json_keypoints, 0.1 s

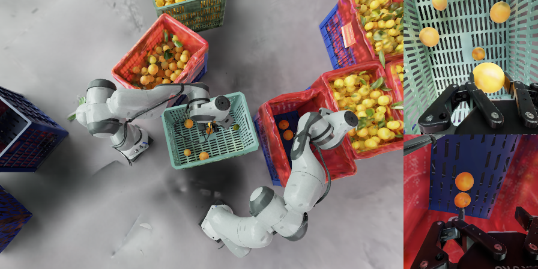R 660 -367 254, -4 11 -99, -93 35 8, 85. L 372 38 230, -5 5 -100, 66 75 0, 50. Camera 127 -99 1350, 13 12 -98, 66 -75 0
{"right": {"points": [665.2, -381.0, 372.9, 709.5, -385.8, 249.7, 611.3, -349.2, 257.8]}, "left": {"points": [378.8, 32.1, 349.7, 395.5, 64.1, 230.0, 349.4, 11.6, 230.0]}}

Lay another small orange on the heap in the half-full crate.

{"right": {"points": [648.5, -354.7, 423.4, 689.5, -367.2, 299.6, 591.9, -328.3, 308.2]}, "left": {"points": [374.9, 70.8, 399.5, 379.9, 84.7, 279.5, 359.8, 61.8, 279.9]}}
